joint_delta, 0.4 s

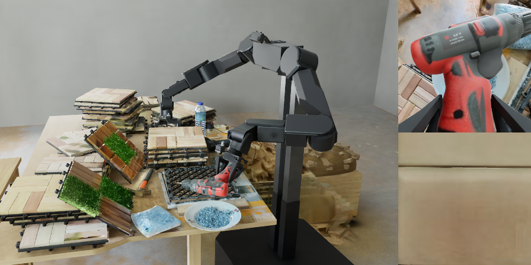R joints -43 52 61 -53 -7 63 -3, 405 -417 68, 8 38 -92, 97 -23 0, 100. L joints 20 -54 -41 107 60 62 -49, 417 396 187, 50 23 -83, 42 -91 1, 57. Camera 984 1687 878, -32 -88 -34, -94 34 0

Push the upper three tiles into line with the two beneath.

R496480503497504500489501 L500500500500500500500459
